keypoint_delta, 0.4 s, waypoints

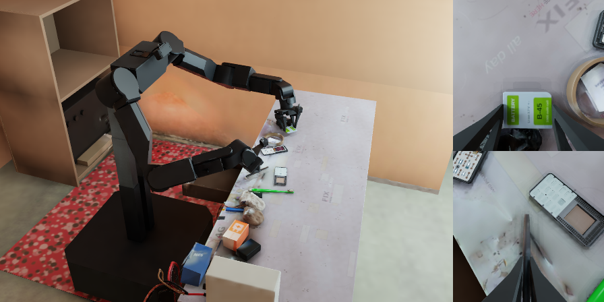R 123 1130 1521, 42 83 37, 61 4 -79, 7. L 290 1136 1854, 17 92 -34, -87 -3 -50, 55. Camera 1167, 0 56 83, 100 0 0

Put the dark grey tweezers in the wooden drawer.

R432479550462495525465493550 L413446502543497514472492471
